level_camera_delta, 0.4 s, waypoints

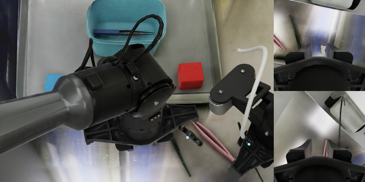R 204 648 185, 0 100 -1, -72 -1 -69, 32. L 24 662 200, 5 100 -1, -98 4 -21, 31. Camera 713, 2 92 39, 100 -3 0

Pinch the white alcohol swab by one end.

R500500500 L489513506501501506501
